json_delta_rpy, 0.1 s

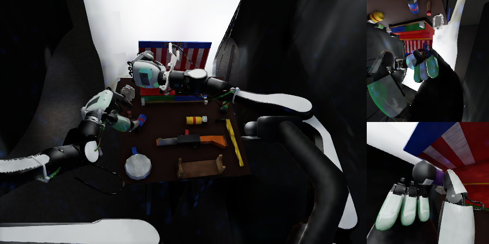R 619 100 165, 56 -1 -83, -2 -100 0, 29, tips 46 98 68, 47 45 73, 21 76 6, 35 73 -11, 48 72 -25. L 407 167 159, 22 -93 -28, 97 24 -2, 51, tips 30 -108 74, 31 -31 78, 20 -73 13, 36 -71 1, 49 -73 -16. Camera -34 159 800, 52 -20 -83, -16 -98 13

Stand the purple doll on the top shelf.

{"right": {"position": {"x": -1.4, "y": 0.4, "z": -0.4}, "rotation": {"roll": 0.0, "pitch": 0.0, "yaw": 0.1}, "grip": 0.00}, "left": {"grip": 0.59}}
